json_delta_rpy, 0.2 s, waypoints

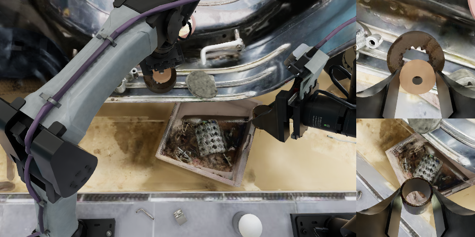R 261 -114 134, 46 62 -63, 66 -72 -22, 42. L 418 117 71, 40 16 -90, 34 -94 -2, 52. Camera 119 76 552, 31 -1 -95, -1 -100 1

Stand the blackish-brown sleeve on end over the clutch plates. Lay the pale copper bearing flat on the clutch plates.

{"right": {"position": {"x": 0.2, "y": 0.7, "z": 7.9}, "rotation": {"roll": 0.9, "pitch": -1.2, "yaw": 0.0}, "grip": 0.00}, "left": {"position": {"x": -0.4, "y": 4.0, "z": 3.4}, "rotation": {"roll": 0.7, "pitch": -0.6, "yaw": 0.4}, "grip": 0.13}}
